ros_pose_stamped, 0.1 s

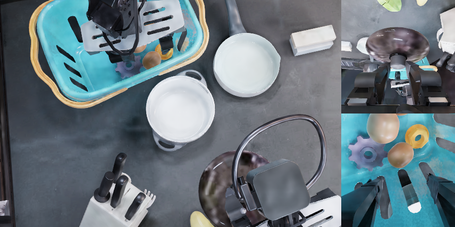R 158 -238 79, -17 -5 -98, -98 -4 17, 44. L 61 14 195, 18 -67 -72, 96 26 0, 26. Camera 159 38 771, -3 -23 -97, -99 15 0
right_pose: {position: {x: 0.1581, y: -0.2383, z: 0.0789}, orientation: {x: 0.721, y: -0.687, z: -0.044, w: 0.075}}
right_gripper: {position: 0.0442}
left_pose: {position: {x: 0.0608, y: 0.0137, z: 0.1950}, orientation: {x: 0.563, y: 0.738, z: -0.226, w: 0.295}}
left_gripper: {position: 0.0263}

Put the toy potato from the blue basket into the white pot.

right_pose: {position: {x: 0.1563, y: -0.2423, z: 0.0569}, orientation: {x: 0.723, y: -0.686, z: -0.044, w: 0.077}}
right_gripper: {position: 0.0449}
left_pose: {position: {x: 0.0608, y: 0.0138, z: 0.1950}, orientation: {x: 0.563, y: 0.738, z: -0.226, w: 0.295}}
left_gripper: {position: 0.0000}
